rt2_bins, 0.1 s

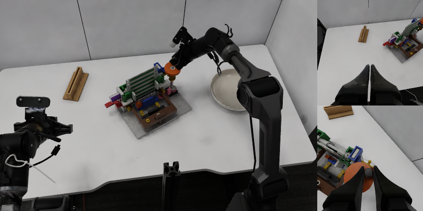R 498 -99 183, 36 54 -76, 84 -55 1, 16. L 198 284 295, 71 -10 -70, -14 -99 0, 0. Camera -291 43 1039, 57 -6 -82, -10 -99 0

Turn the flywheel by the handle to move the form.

0 125 126 128 128 128 128 225 128 128 128 128 128 128 255
